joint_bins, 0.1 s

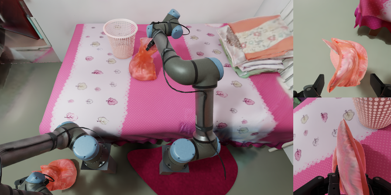R joints -76 -130 -54 -82 121 -47, 758 -58 794, -3 53 -84, 88 -39 -28, 29. L joints 56 -130 -137 -14 66 125, -146 642 386, 41 23 -88, 41 -91 -5, 88. Camera -195 -45 1527, 56 -1 -83, 2 -100 3

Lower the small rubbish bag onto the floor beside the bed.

128 128 128 129 128 128 0 128 128 128 128 128 128 255
